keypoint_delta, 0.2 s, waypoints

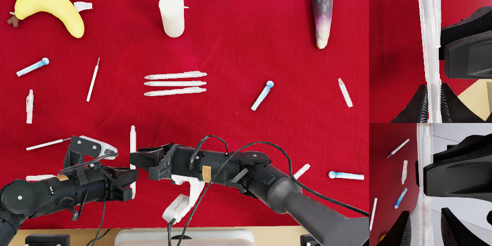R -91 696 -33, -93 35 11, -36 -91 -21, 26. L -112 702 -67, 67 73 14, 74 -65 -17, 10. Camera 853, -1 100 5, 100 1 0

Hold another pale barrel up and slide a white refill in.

R522494511507510507501501514 L492485501488513493502499491
